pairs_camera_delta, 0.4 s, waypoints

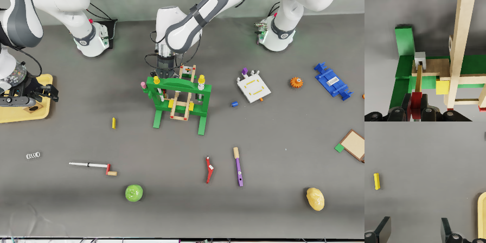R -524 -88 852, 4 32 95, -100 1 4, 60. L -84 -149 1025, -9 78 62, 98 18 -8, 12. Camera 1061, -4 -32 -95

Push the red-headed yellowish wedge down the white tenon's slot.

R: position x=+0 y=+0 z=+0 rotation rx=-0.1 ry=+0.0 rz=-0.1 grip=+1 | L: position x=+1 y=+4 z=+13 rotation rx=+0.1 ry=-0.2 rz=-0.2 grip=-12
